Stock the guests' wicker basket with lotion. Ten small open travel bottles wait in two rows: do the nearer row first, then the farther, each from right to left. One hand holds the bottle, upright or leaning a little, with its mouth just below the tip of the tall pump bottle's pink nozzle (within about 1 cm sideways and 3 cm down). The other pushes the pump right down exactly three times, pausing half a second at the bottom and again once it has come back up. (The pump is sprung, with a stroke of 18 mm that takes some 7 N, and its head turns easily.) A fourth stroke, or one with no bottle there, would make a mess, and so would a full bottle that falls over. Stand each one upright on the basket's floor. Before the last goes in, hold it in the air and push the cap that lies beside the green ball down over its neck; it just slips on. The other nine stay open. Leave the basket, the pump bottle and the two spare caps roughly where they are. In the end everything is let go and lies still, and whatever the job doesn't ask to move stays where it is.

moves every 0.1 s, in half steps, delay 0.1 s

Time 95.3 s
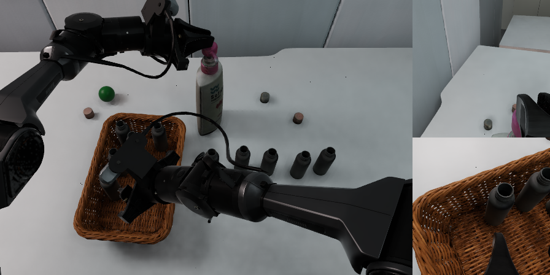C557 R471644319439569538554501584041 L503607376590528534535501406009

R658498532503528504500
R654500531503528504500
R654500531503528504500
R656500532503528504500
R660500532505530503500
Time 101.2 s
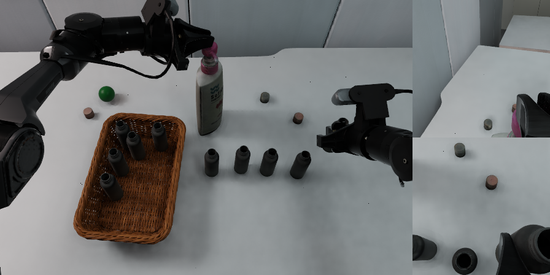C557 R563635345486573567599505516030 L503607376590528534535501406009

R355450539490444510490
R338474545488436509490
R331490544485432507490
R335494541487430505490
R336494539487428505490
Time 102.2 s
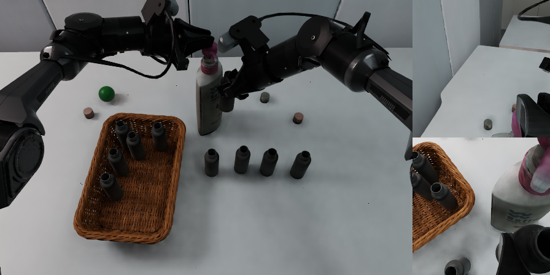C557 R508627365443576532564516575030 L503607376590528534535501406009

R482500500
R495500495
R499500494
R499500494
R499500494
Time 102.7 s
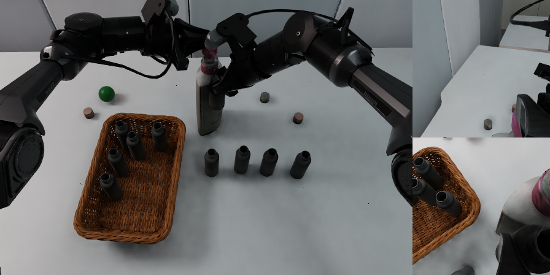C557 R506627365444577531564517575030 L503607376590528534535501406009

R499498496
hold
hold
hold
hold
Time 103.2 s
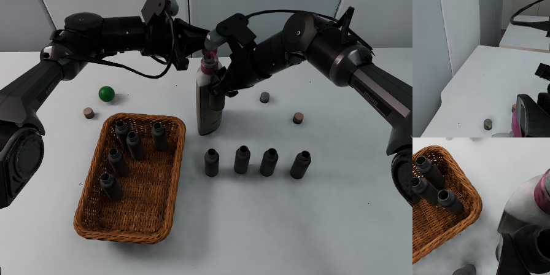C557 R506627364444577530563517575030 L503607376590528534535501406009

L498534500495500503500
L496566503491498506500
L495592503488498509500
L493608506486498509500
L493628504482498514500
L490646502479498517500
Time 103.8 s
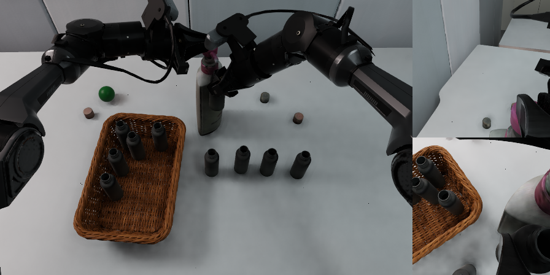C557 R505627364443577530563517576030 L503610375590527534535499406009

L492646502477498517500
L492638502479498517500
L492628502481498516500
L492624502481498516500
L492624502481498518500
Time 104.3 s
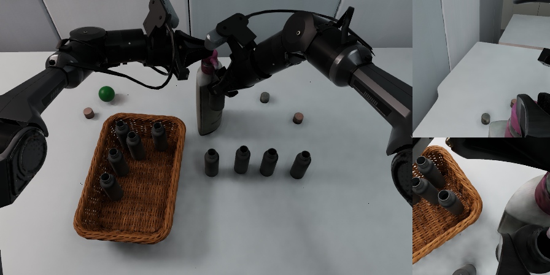C557 R505627364443577530563517576030 L503613376590527533535498406009

L490624502481498518500
L492624502481498518500
L492622502481498518500
L494574501488500513500
L498524500495500507500
L500484500501500504500
L504440499506502499500
L502454500
L502488502
hold
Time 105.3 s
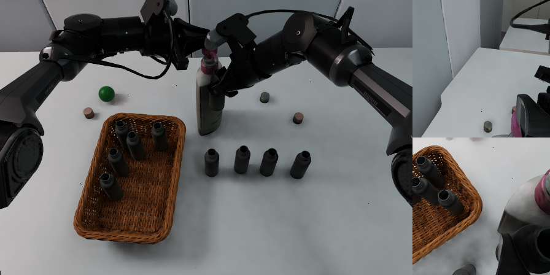C557 R505627364443577530563517576030 L503607376590527534535500406009

hold
hold
hold
L498536502495500505500
L496572501489498508500
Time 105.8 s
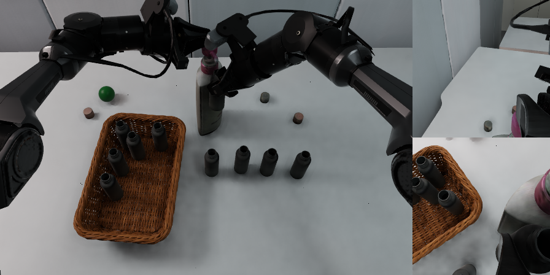C557 R505627364443577530563517576030 L503607376590527534535500406009

L494596501488498511500
L494608501486498511500
L492626500484498514500
L492644500481498516500
L492644500479498519500
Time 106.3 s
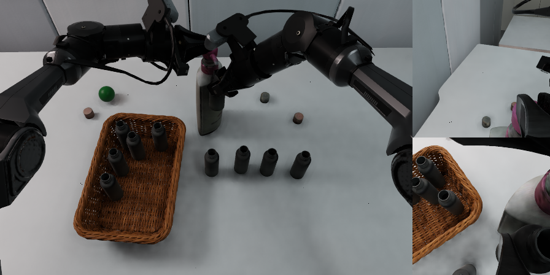C557 R505627364443577530563517576030 L503613376590528533535498406009

L492636500479498519500
L490628500481498518500
L490626500481498518500
L491626498481498518500
L489626498481498518500
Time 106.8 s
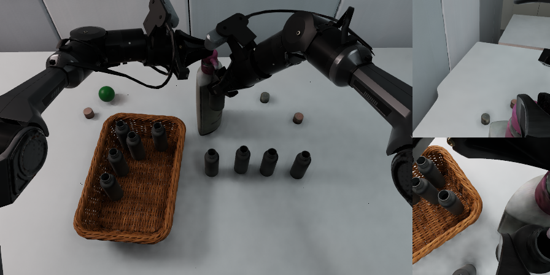C557 R505627364443577530563517576030 L503613376590528533535497406009

L490626500481498518500
L490624500481498518500
L494574499488498513500
L498526498496500509500
L500484498501500504500
L502440498508502500500
L502452498506502501500
L500484500
L500502500
hold
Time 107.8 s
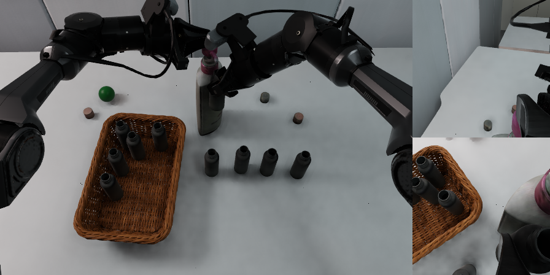C557 R505627364443577530563517576030 L503607376590528533535500406009

hold
hold
L498534500496498503500
L496568501491498506500
L494594501488498509500
L494606501484498510500
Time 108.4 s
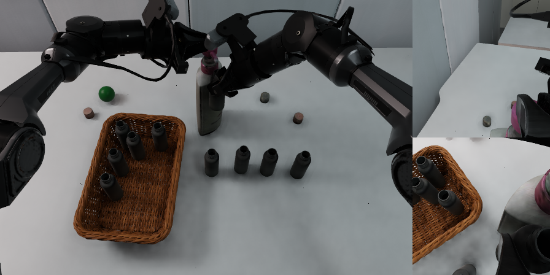C557 R505627364443577530563517576030 L503609376590528533535500406009

L492626502482498514500
L490646500479498517500
L490646500479498517500
L490636500479496517500
L489628498481496518500
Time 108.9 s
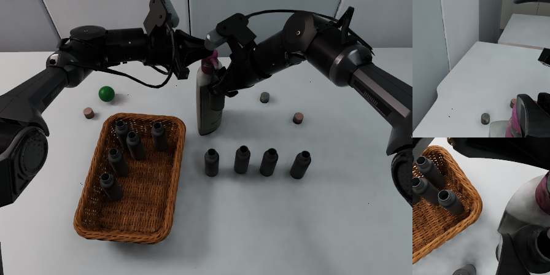C557 R505627364443577530563517576030 L503613376590528533535498406009

L490624500481498518500
L490624500481498518500
L489622498481498518500
L489626498481498518500
L489626498481498518500
L493574497488498513500
L496524499496500509500
L500482498501500504500
L502440498508500500500
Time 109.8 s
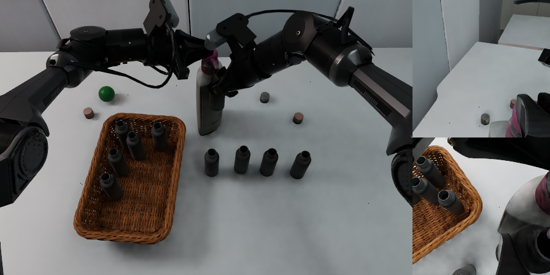C557 R505627364443577530563517576030 L503612376590528533535498406009

L502454498506500501500
L500484498
hold
hold
hold
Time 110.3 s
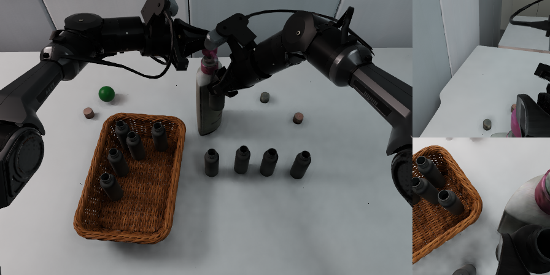C557 R505627364443577530563517576030 L503607376590528533534500406009

hold
R508504478
R513508456
R496514421504504501490
R471516402509506502490
R434518389515506501490
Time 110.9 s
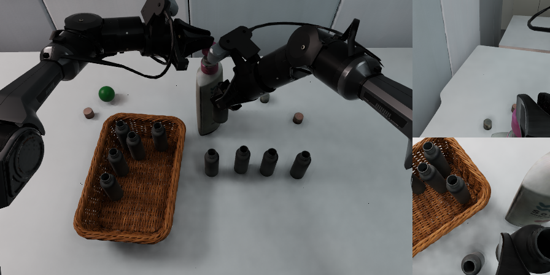C557 R505629353445578531564516575030 L503607376590528533535500406009

R411518388517506503490
R391518402517500503490
R384520416519494502490
R371518450519490502490
R361522478518488500490
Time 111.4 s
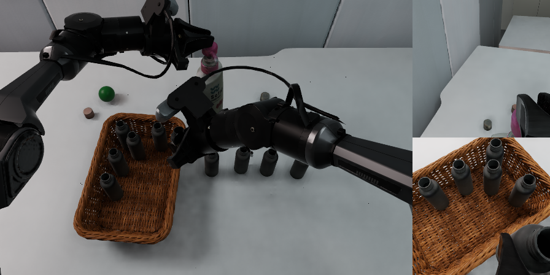C557 R482633332443573537561508579030 L503607376590528533535500406009

R366536504516490501490
R377542520515494501490
R419566521511498502490
R454586516507498503490
R480584510
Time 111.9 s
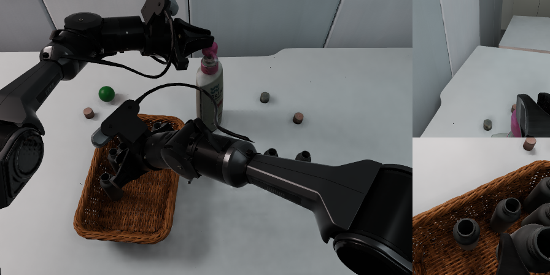C557 R460645333442571539557501582030 L503607376590528533535500406009

R491576506
R498564502
R500556502
R501538504
R501520504
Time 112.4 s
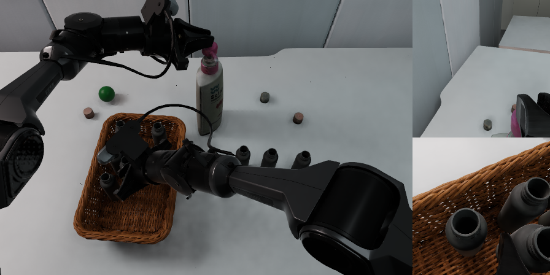C557 R459657333441571539556501583030 L503607376590528533535500406009

R502510502
R502506502
R502506502
R504506501
R502506502
